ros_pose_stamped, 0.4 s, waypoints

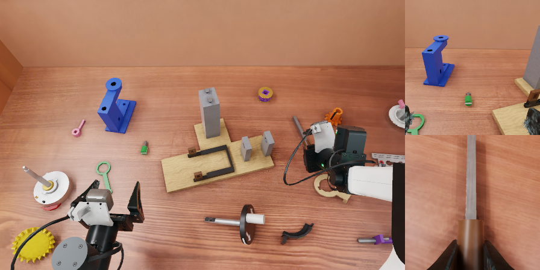R 430 -243 14, 67 17 -73, 27 -96 2, 19. L 242 249 175, 99 -1 -14, -1 -100 0, 92. Camera 54 8 754, 49 8 -87, 5 -100 -6
right_pose: {position: {x: 0.4297, y: -0.2432, z: 0.0139}, orientation: {x: -0.919, y: -0.133, z: -0.368, w: 0.041}}
right_gripper: {position: 0.0188}
left_pose: {position: {x: 0.2422, y: 0.2492, z: 0.1754}, orientation: {x: 0.754, y: -0.005, z: 0.657, w: 0.001}}
left_gripper: {position: 0.0924}

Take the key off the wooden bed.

right_pose: {position: {x: 0.4331, y: -0.2451, z: 0.0154}, orientation: {x: -0.916, y: -0.131, z: -0.377, w: 0.038}}
right_gripper: {position: 0.0000}
